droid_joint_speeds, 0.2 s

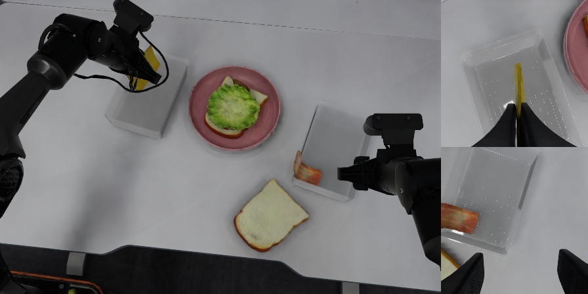R joints 8 73 -52 -9 51 6, 287 -297 186, 38 -4 -92, 7 -99 8, 59. L joints -12 115 -94 -6 49 19, 475 168 157, 39 -17 -91, -50 -86 -6, 3. Camera 7 -50 923, 37 4 -93, 11 -99 0

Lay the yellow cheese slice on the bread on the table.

[0.00, 0.00, 0.00, 0.00, 0.00, 0.00, 0.39, -0.57, -0.59, 1.11, 0.11, -1.00, 0.69, 1.00]
